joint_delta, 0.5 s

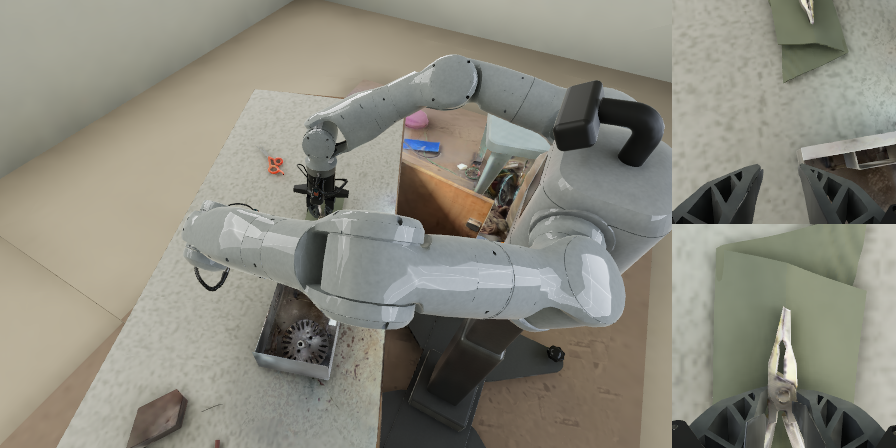R joints 7 -92 -54 -47 62 3 58, 516 -10 35, -5 14 -99, 93 37 0, 19. L joints 146 54 -110 -72 -75 -1 -56, 503 246 139, 8 -43 -90, -99 -17 0, 23. Camera 128 572 853, 32 -54 -78, -86 -51 0

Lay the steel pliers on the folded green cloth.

R500500500500500500500515 L500500500500500500500501
